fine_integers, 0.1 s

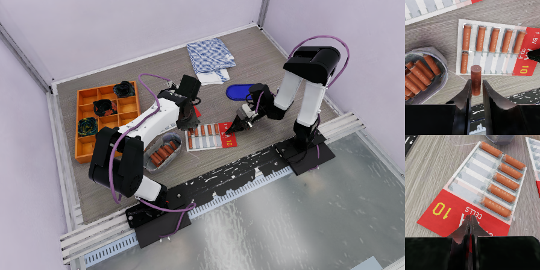R 165 -65 21, -7 96 -27, 96 14 25, 0. L 202 85 111, 40 -23 -89, -18 -97 17, 13. Camera -265 248 873, 47 -21 -86, -42 -91 0
16528,-6491,2071,-11748,-16515,-11887,0,20154,8546,11124,28579,-2076,6262,1334

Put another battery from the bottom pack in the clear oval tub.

15127,-7737,-258,-12767,-16260,-10944,0,20078,13041,11254,29471,1319,5859,0
